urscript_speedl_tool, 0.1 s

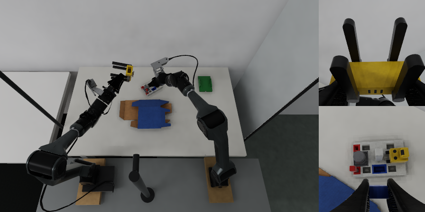R -15 881 633, -31 85 42, 84 5 54, 23. L -168 685 510, 57 -21 79, 20 -90 -39, 68. Camera 1014, 0 88 48, 100 0 0

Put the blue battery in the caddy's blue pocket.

speedl(in_tool([-0.004, 0.002, 0.005, 0.00, 0.03, -0.01]), a=5) # right
rq_move(228) # right
speedl(in_tool([0.000, 0.000, 0.000, 0.00, 0.00, 0.00]), a=5) # left
rq_move(146) # left
